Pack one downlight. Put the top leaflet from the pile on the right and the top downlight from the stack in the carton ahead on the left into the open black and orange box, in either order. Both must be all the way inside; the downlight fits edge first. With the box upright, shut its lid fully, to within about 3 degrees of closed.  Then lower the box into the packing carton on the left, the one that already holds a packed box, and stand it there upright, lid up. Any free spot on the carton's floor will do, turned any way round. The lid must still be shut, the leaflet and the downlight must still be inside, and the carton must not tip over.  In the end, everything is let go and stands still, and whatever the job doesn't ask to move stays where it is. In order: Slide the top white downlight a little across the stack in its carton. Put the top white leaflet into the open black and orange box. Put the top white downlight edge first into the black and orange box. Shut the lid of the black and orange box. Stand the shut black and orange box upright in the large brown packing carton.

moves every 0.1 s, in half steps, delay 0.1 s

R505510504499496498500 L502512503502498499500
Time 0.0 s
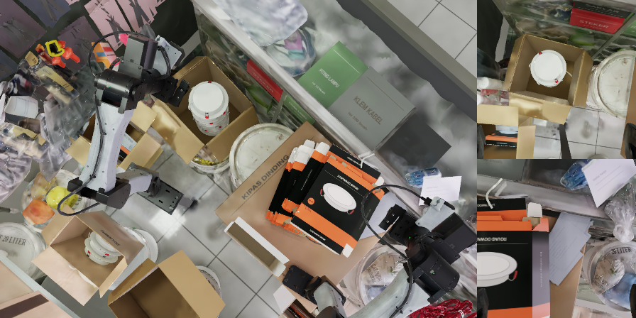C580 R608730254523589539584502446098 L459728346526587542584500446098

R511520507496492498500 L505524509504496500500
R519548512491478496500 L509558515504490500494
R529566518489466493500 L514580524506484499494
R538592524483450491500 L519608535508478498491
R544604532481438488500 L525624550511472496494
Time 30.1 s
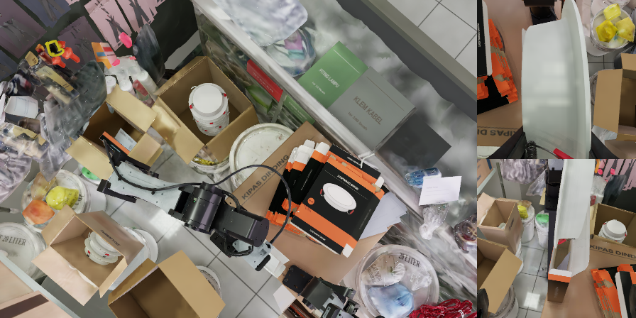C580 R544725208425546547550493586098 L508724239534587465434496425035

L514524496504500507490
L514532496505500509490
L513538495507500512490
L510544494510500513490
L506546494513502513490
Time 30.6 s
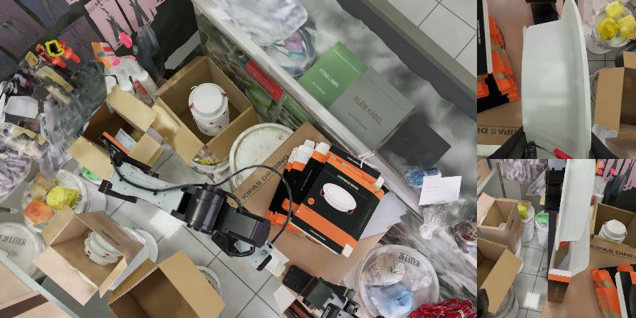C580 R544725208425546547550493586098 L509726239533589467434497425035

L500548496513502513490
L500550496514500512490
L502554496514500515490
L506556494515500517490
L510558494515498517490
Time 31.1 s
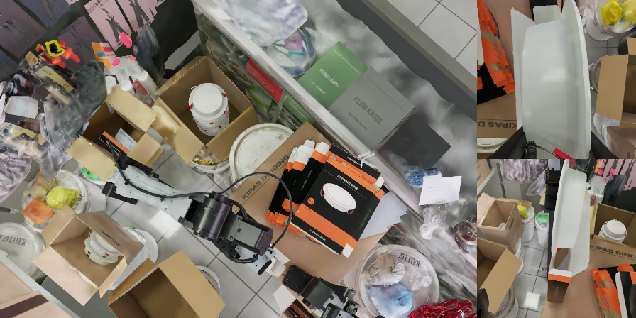C580 R544725208425546547550493586098 L508732239528592472433498426035

L510566494516498519490
L509568495517498520490
L509566495517496520490
L509564495517496520490
L504566495517496520490
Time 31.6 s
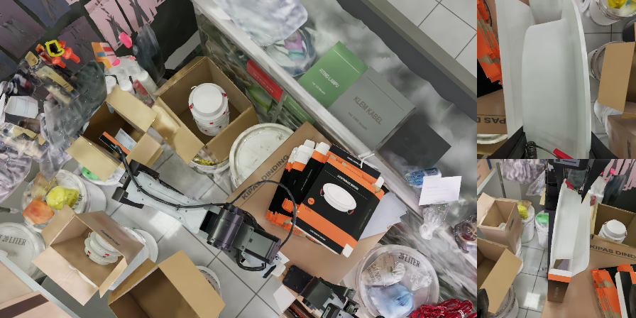C580 R544725208425546547550493586098 L510742237520596480433498426035

L503566498517496520490
L502564499517496520490
L503562501514498520490
L503560501514498520490
L499558503514498520490
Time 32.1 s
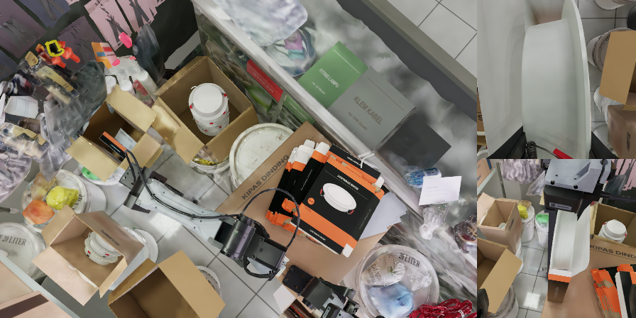C580 R544725208425546547550493586098 L511750236513598486434498425035

L499560503516498519490
L497554502516498519490
L495548503513498518490
L493536504509498515490
L491524505507498512490
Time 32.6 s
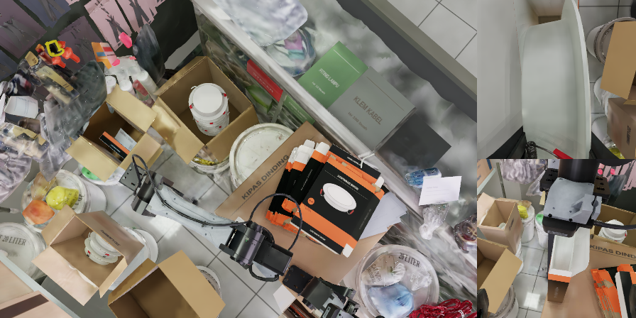C580 R544725208425546547550493586098 L512756235508599490434498425035

L491520505507498512490
L491520505507498512490
L491520505507498512490
L491520505507498512490
L491520505507498512490
L492518502506498510490
L492516502505498509490
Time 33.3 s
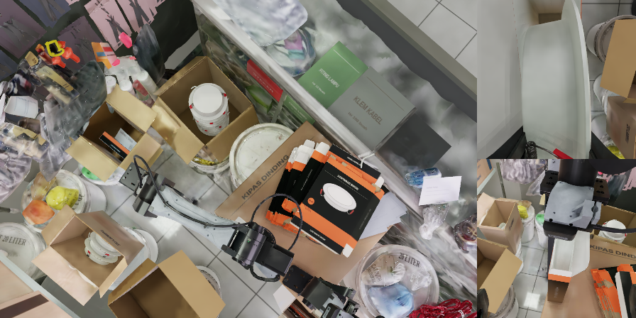C580 R544725208425546547550493586098 L512757236507599491434498425035

L494514501504500507490
L495510503
L493504504
L493498504
L493498504
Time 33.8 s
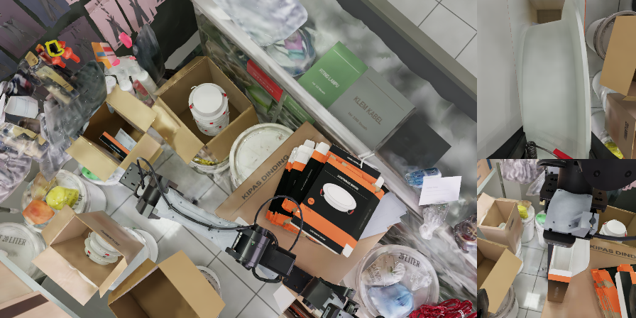C580 R544725208425546547550493586098 L512759235504600493435497424035

L493498504
L493498504
L493498504
L493498504
L495498503
L497498502
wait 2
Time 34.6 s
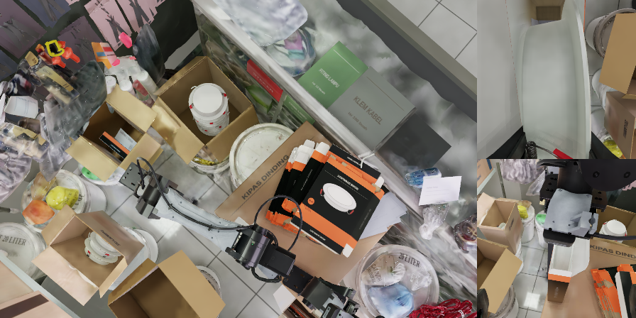C580 R544725208425546547550493586098 L511759236503600493435497424035

hold
hold
hold
L498498501499500498514
L498498501499500498507
L498498501499500498506
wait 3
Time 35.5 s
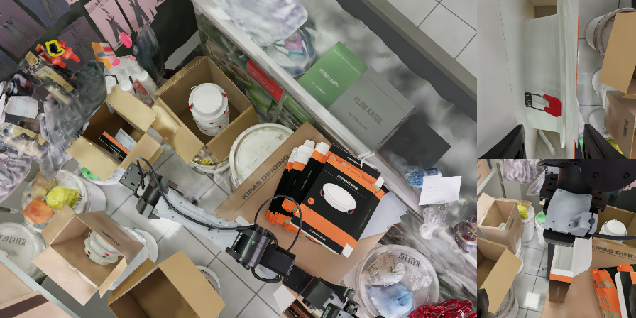C580 R544725208425546547550493586098 L511759236503600493435497424042

hold
L502494499
L502494499
hold
hold
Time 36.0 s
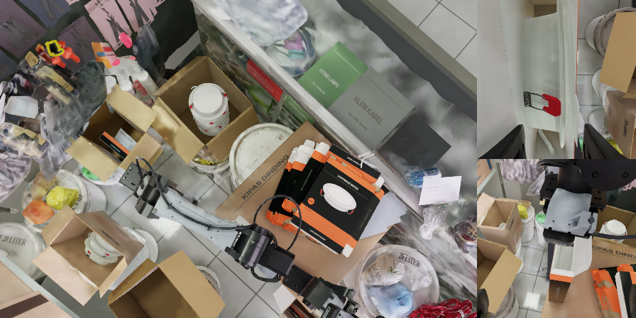C580 R544725208425546547550493586098 L511759236504600493435497424042

hold
L503486498497500495500
L506476499495500491500
L510450497491500485500
L512426497487498478500
L517408497481498472500
L516402500480498470500
L529426522481498476508
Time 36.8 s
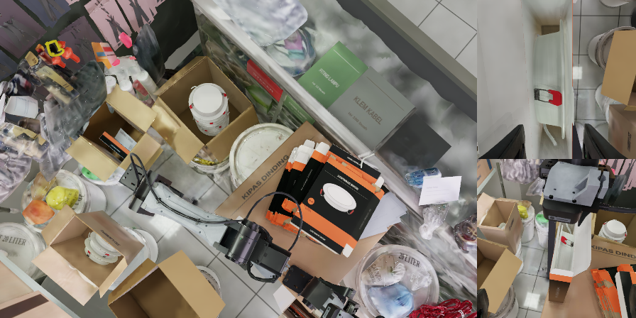C580 R544725208425546547550493586098 L513746235518597486435501424042

L545452545485498483509
L560484567491500493516
L568500571494504497511
L560516562496508500509
L546536554500510507500
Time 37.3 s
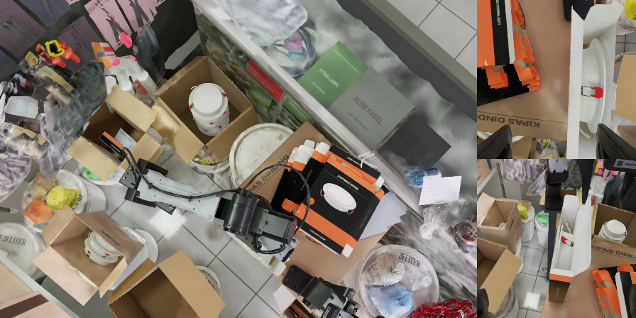C580 R544725208425546547550493586098 L522739249528594481439502421061

L530550536505510513500
L521556520506508515500
L510562497508508518500
L504564484511506519500
L499558475510504517500
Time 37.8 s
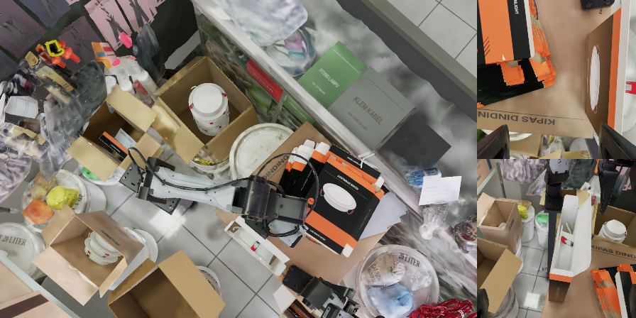C580 R544725208425546547550493586098 L525745254522596484436502423063

L497550467509502515500
L495538468505500513500
L498532469504498511500
L497530472503496510500
L498530469503496510500
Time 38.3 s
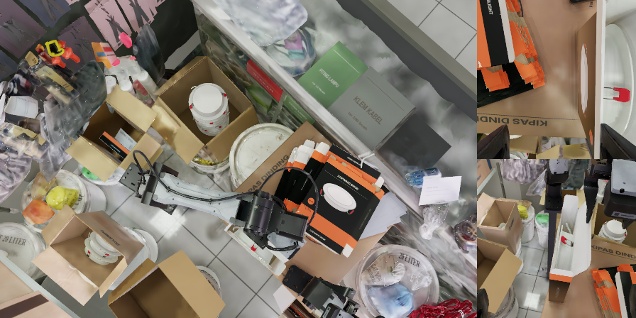C580 R544725208425546547550493586098 L523748247518597486434501425063

L496530470505496509500
L496532470506496510500
L498536473507496512500
L498542478507496512500
L500546484508494514500
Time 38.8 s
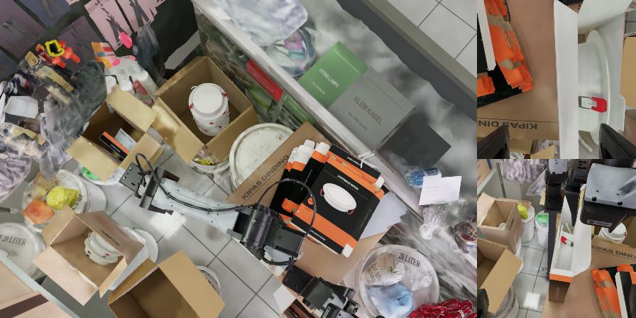C580 R544725208425546547550493586098 L521750241516598487434501425063

L500546488508494514500
L502550492509496515500
L501556495510496517500
L501556497512498516500
L500554500511498514500
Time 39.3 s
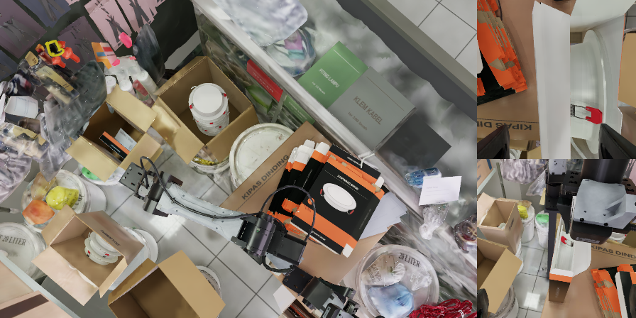C580 R544725208425546547550493586098 L521754239513599490434501425063

L500550500511498514500
L502548499508498514500
L503542498507498512500
L502536499506498510500
L502530499505498509500
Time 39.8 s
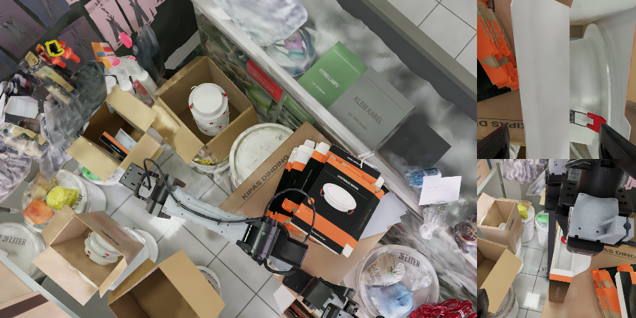C580 R544725208425546547550493586098 L521757239510599493434501425063

L502530499505498509500
L502530499505498509500
L502530499505498509500
L502530499505498509500
L502530499505498509500
L502526499504498507500
L500516500
L501504502
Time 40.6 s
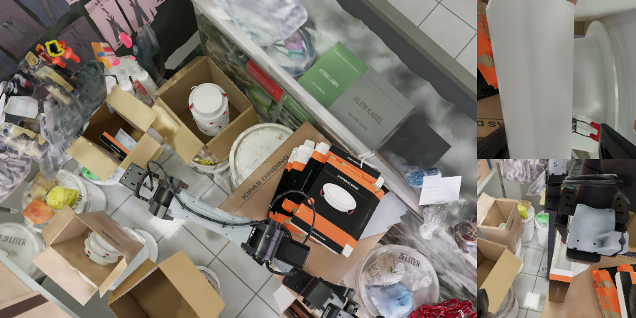C580 R544725208425546547550493586098 L521761239506600495435500424063

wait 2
L503486501498500497500
L503476501494500494500
L502448503487500487500
L505422504483500480500
L504394507477500472500
L505372513472500465500
L506380534473502467500
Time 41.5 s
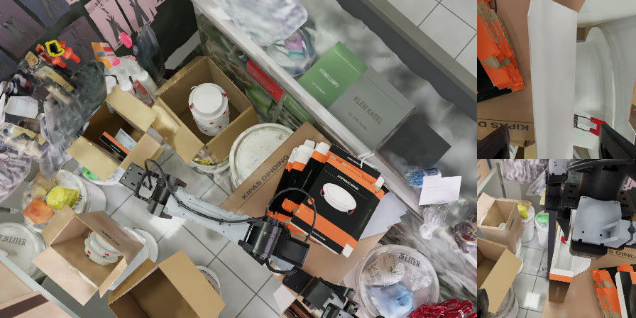C580 R544725208425546547550493586098 L522756240512599491436500423063

L512398551477504472500
L513434562484504481500
L514460564488506488500
L510490548496508498500
L507512535499510503500
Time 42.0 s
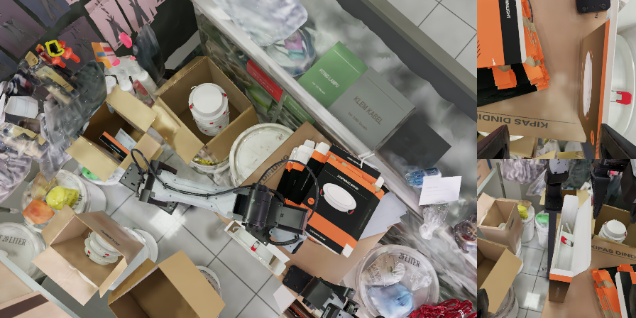C580 R544725208425546547550493586098 L526744253523596483439501421063

L498528508505510509500
L494546490508510514500
L495544484508508514500
L495536484509506511500
L498516492506504506500
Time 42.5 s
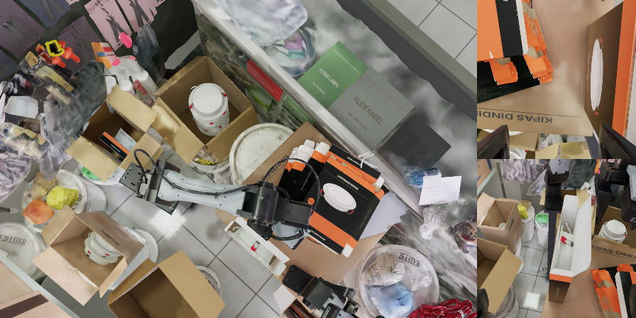C580 R544725208425546547550493586098 L526751253515598487436500423063

L497504499
hold
hold
hold
hold
L498496492
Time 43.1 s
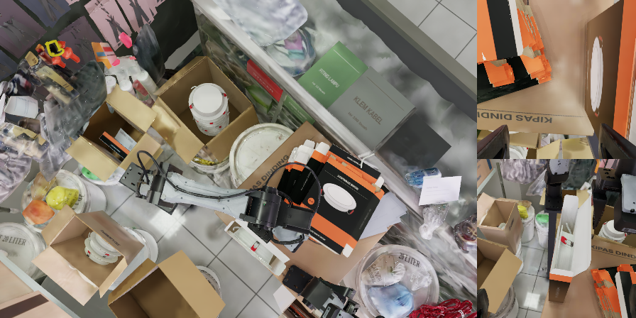C580 R544725208425546547550493586098 L525752252514598488435500424063

L497496483
L494496474
L492496467
L493494465
L493494465
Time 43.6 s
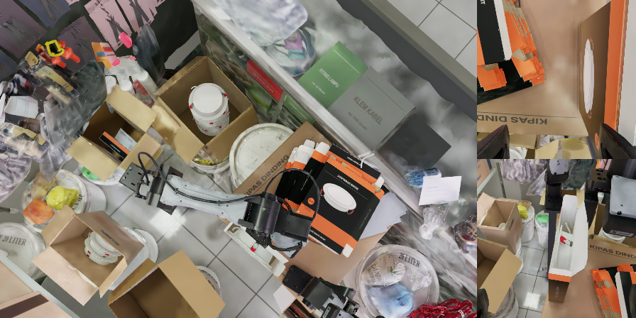C580 R544725208425546547550493586098 L524752248514598488434500425063

L494494466
L494496466
L494502471
L495506473500496500500
L497514479504496502500
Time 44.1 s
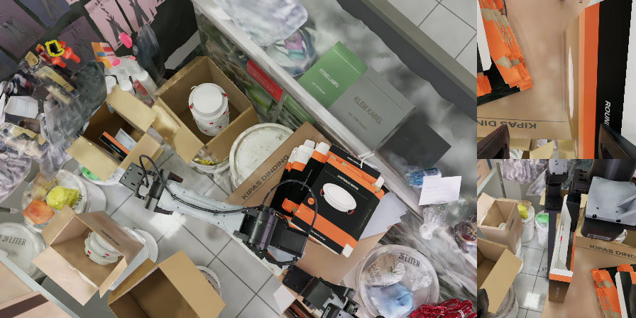C580 R544725208425546547550493586098 L522752242514598488434500425063

L495522484506496506500
L498526489507496508500
L498526492506496506500
L500524496506496506500
L499524498506498506500
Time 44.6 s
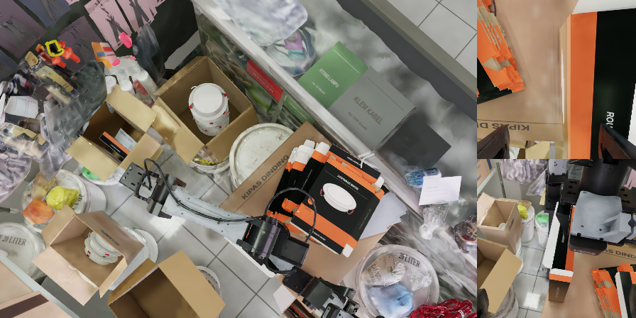C580 R544725208425546547550493586098 L521756239510599491434500425063

L497526499506498506500
L497526499506498506500
L496520500503498505500
L498514501
L498514501
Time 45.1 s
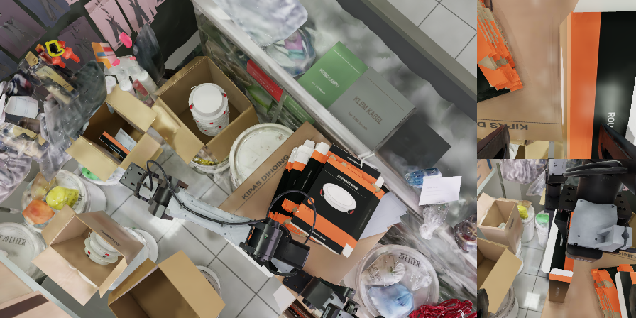C580 R544725208425546547550493586098 L521759239508599493435500424063

L498514501
L498514501
L498514501
L498514501
L498514501
L498514501
L498514501
L498514501
L498512501
L498512501
L497502502500500500500
L497490502498500497500
L493472504493500492500
L490454503489500490500
L476454495492500491512
L461454486493500492512
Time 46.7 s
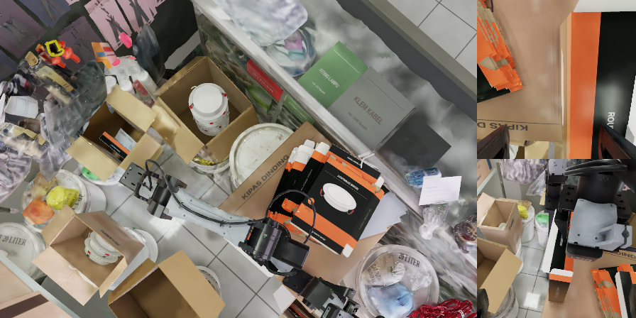C580 R544725208425546547550493586098 L521758239509599493435500424069

L451460480496500493516
L449468477497500495510
L465496484503500501507
L484520493508498505500
L498532501509498507500
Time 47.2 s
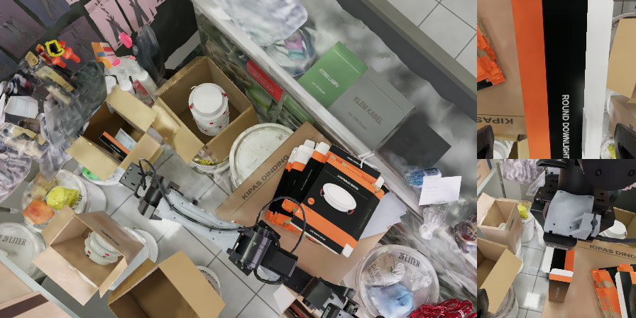C580 R544725208425546547550493586098 L514759235506600494434499425085

L506544503510498508500
L507540500509498507500
L506526499506500503500
L503506501
L498494501502500499500
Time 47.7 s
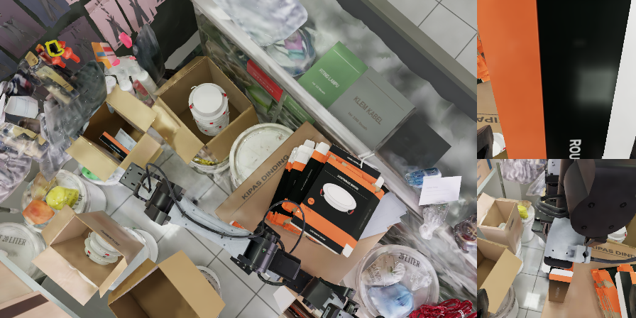C580 R544725208425546547550493586098 L514768236499600500435499424086

L497490502
L498488501
L498488501
L498488501
L497488499
L497488499
L497488499
L498488501
L498488501
L500488500
L500488500
